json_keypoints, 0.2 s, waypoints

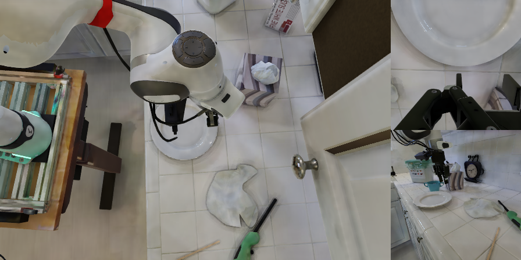R 612 79 96, 15 2 -99, -13 99 0, 57. Camera 574 -157 824, -1 23 -97, 100 6 0
{"arm": {"points": [593.6, 76.1, 214.4, 617.1, 40.6, 95.8, 607.0, 116.6, 95.9]}}

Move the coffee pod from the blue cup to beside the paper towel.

{"arm": {"points": [576.4, 113.2, 219.0, 601.5, 76.1, 101.2, 594.7, 152.6, 100.7]}}
